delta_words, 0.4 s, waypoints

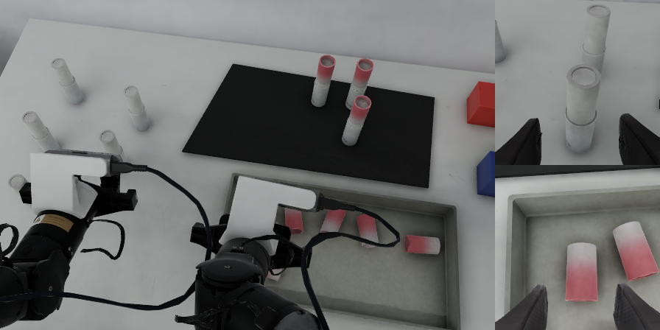R 13 615 234, 15 78 61, 97 0 -23, 38. L -206 594 317, 10 45 89, 99 -4 -9, 44. Camera 681, 0 88 47, 100 0 0

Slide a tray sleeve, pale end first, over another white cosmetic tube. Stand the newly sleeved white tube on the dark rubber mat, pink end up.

R away 1 tipaway 0 open 1 L right 4 down 10 away 4 tipaway 1 cw 1 tipleft 2
